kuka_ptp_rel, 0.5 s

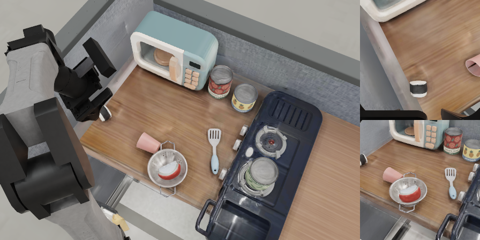R joints 50 110 85 -61 24 78, 262 263 84, 36 -21 -91, -48 -88 1, 66. Camera 64 -106 757, 37 20 -91, 48 -88 0

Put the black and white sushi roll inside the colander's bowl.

PTP_REL {A1 -1.53, A2 2.19, A3 -4.14, A4 7.55, A5 -0.59, A6 -3.88}
GRIP(66.0)
